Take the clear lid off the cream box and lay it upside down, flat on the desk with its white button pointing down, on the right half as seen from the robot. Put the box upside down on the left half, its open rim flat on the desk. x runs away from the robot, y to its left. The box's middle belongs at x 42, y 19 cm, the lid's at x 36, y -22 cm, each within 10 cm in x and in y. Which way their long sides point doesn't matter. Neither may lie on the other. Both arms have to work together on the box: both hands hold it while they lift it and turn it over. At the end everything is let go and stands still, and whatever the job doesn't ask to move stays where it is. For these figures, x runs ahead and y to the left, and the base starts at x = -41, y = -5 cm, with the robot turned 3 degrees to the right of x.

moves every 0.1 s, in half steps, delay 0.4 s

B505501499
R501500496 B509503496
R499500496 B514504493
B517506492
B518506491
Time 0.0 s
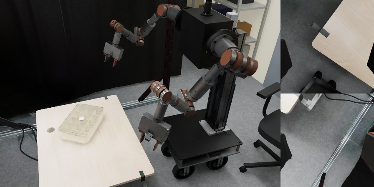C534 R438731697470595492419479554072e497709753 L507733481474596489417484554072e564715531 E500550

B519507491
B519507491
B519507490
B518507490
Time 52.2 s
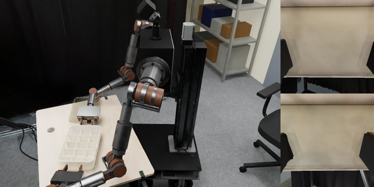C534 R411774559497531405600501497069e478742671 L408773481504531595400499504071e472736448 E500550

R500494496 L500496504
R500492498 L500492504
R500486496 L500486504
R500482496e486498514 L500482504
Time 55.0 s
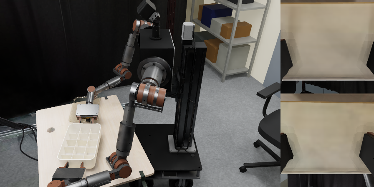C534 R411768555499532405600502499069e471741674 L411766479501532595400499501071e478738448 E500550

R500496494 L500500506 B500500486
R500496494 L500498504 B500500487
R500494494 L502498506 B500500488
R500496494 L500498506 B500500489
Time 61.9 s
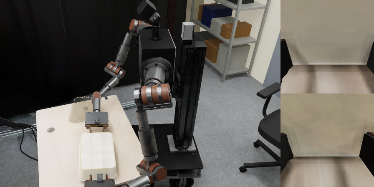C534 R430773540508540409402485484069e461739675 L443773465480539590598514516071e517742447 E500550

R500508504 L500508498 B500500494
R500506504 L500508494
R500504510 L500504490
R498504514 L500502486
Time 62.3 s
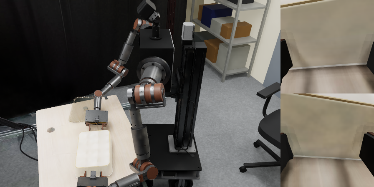C534 R428775547503539408402485490069e465739680 L435775471486539591599514509071e508742448 E500550

R498500518 L502498482
R498496518 L502496482
R498496518 L502496484
R498498512 L500496488
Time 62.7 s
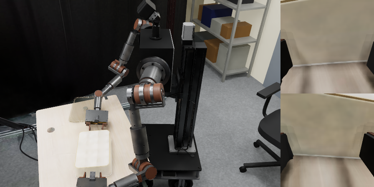C534 R428776548503539408402485491069e466739681 L435776470486538591599514509071e507741448 E500550

R498492514 L500490486
R498484518 L502484480
R498486516 L502486484
R498486516 L502484486
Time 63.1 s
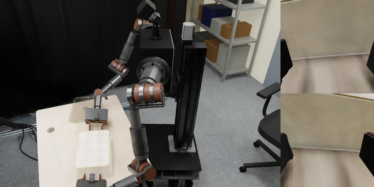C534 R427775552502539408401485491069e466740685 L435776467486538591599514509071e506740445 E500550

R498480516 L502480484
R498480514 L500480486
R498490508 L500490494
hold
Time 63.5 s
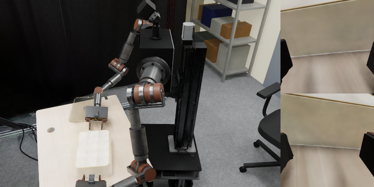C534 R427772555502539408401486491069e465740688 L435773464486538591599514509071e505739443 E500550

hold
hold
hold
hold
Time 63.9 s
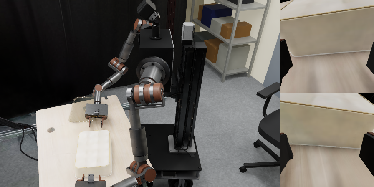C534 R427770557502539408401486491069e464740691 L435770461486538591599514509071e505738442 E500550

hold
hold
hold
hold
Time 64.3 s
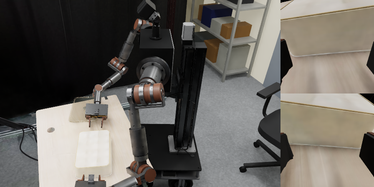C534 R427770557502539408401486491069e464740691 L435770461486538591599514509071e505738442 E500550

hold
hold
hold
hold
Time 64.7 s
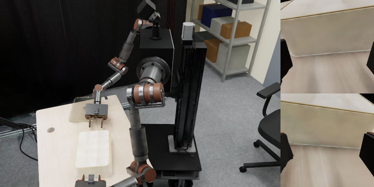C534 R427770557502539408401486491069e464740691 L435770461486538591599514509071e505738442 E500550

done
